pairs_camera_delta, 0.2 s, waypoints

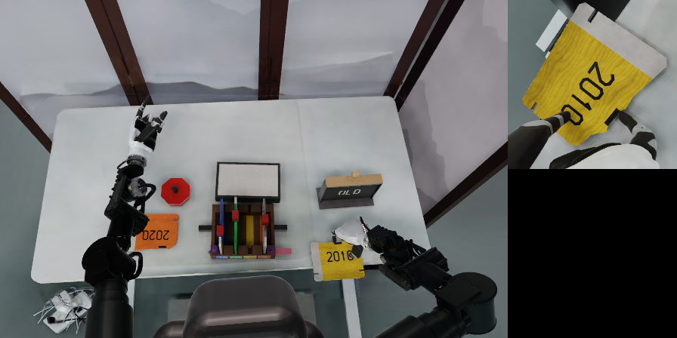R 266 239 1283, -8 70 71, -64 -58 50, 53, tips -33 120 188, -38 187 193, -34 130 137, -57 132 135, -75 133 133. L -276 -177 1194, 45 -82 -36, -51 -57 64, 92, tips 55 103 187, 57 208 184, 48 129 136, 70 131 131, 89 132 128. Camera 1275, 2 -43 -90

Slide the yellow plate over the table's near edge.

R: position x=+1 y=+2 z=+0 rotation rx=-0.2 ry=+0.1 rz=+0.0 grip=-1 thumb thumb_x=+0 thumb_y=+0 thumb_z=+0 index index_x=+0 index_y=+0 index_z=+0
